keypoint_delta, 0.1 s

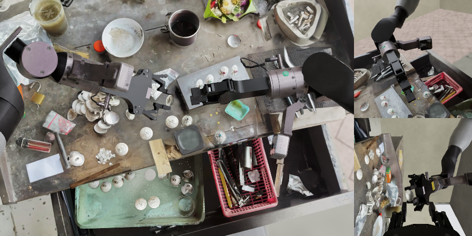R 43 824 250, -99 -1 -16, 1 -100 0, 41. L -25 834 247, 84 52 -12, -24 17 -96, 23. Camera 1116, 0 97 24, 100 0 0

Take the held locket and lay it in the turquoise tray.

R500500500501496499500505499 L494514489524467535508475492
